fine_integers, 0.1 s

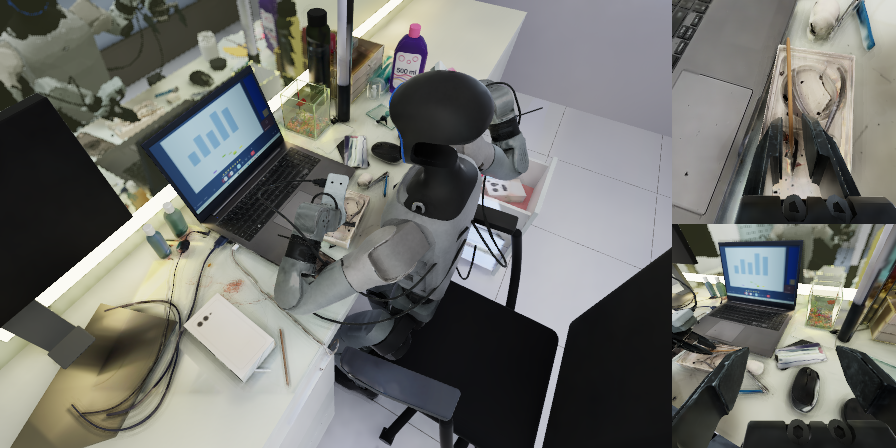R 164 -284 188, 88 36 -29, 36 -93 -5, 82. L 204 -22 28, 20 -66 -72, -95 -30 1, 15. Camera -82 460 724, 31 -52 -80, -86 -52 0
16401,-28365,18812,-23027,-3862,-16816,8220,20389,-2241,2800,20735,-15074,8167,1479

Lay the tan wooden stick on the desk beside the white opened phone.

16401,-28363,18813,-23027,-3864,-16815,8220,20456,-2102,2185,20771,-15136,8131,1325
